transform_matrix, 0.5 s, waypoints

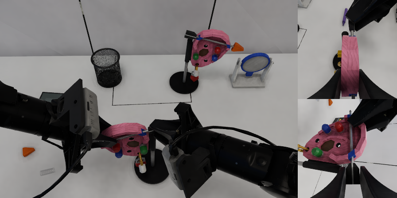R 253 -14 207, 53 78 -33, 23 24 94, 19. L 249 83 198, 12 -73 -68, -99 -17 0, 21. Camera 2 0 623, 62 0 -78, -1 -100 -1
right matrix: -0.814 0.228 0.534 0.253 0.579 0.243 0.778 -0.014 0.047 0.943 -0.330 0.207; gripper: 0.019
left matrix: 0.115 -0.986 0.122 0.249 -0.666 -0.168 -0.726 0.083 0.737 0.002 -0.676 0.198; gripper: 0.021

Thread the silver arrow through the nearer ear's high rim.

right matrix: -0.814 0.226 0.534 0.253 0.579 0.244 0.778 -0.009 0.046 0.943 -0.330 0.206; gripper: 0.000
left matrix: 0.115 -0.986 0.121 0.249 -0.665 -0.167 -0.728 0.082 0.738 0.003 -0.675 0.198; gripper: 0.018
